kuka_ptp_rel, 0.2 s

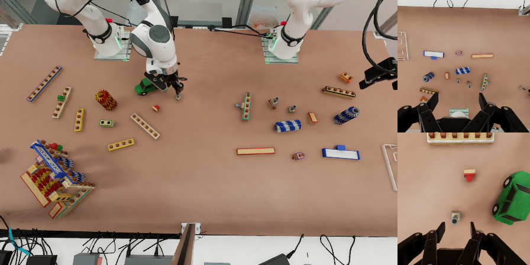R joints 38 14 14 -133 -5 147 95, 318 -111 99, -2 0 -100, -65 -76 1, 57. L joints 3 7 -5 -78 -1 79 -3, 556 498 503, -7 -2 -100, 0 -100 2, 88. Camera 839 24 935, -32 0 -95, -1 100 0

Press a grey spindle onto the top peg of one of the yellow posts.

R: PTP_REL {A1 0.48, A2 1.15, A3 0.05, A4 0.48, A5 -0.31, A6 0.59, A7 1.66}
R: GRIP(57.2)
